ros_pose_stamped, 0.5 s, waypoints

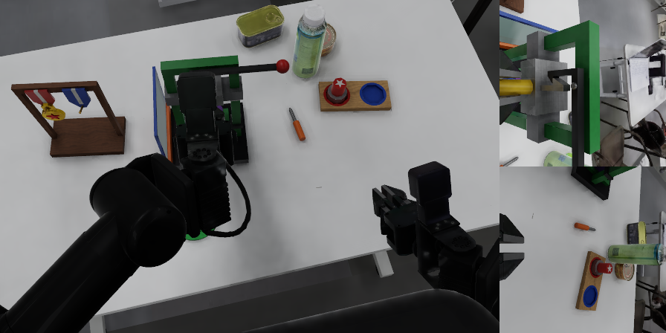R 376 -235 116, 76 14 -64, 18 -98 0, 10. L 533 42 195, 81 -5 -58, -6 -100 0, 19. Camera 136 32 900, 39 -6 -92, -16 -99 0
right_pose: {position: {x: 0.3760, y: -0.2353, z: 0.1161}, orientation: {x: -0.902, y: -0.082, z: -0.422, w: 0.038}}
right_gripper: {position: 0.0102}
left_pose: {position: {x: 0.5331, y: 0.0417, z: 0.1949}, orientation: {x: 0.888, y: -0.029, z: 0.458, w: 0.012}}
left_gripper: {position: 0.0188}

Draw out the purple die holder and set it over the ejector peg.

right_pose: {position: {x: 0.3760, y: -0.2353, z: 0.1161}, orientation: {x: -0.902, y: -0.082, z: -0.422, w: 0.039}}
left_pose: {position: {x: 0.5343, y: 0.0419, z: 0.1970}, orientation: {x: 0.887, y: -0.027, z: 0.462, w: 0.013}}
left_gripper: {position: 0.0403}
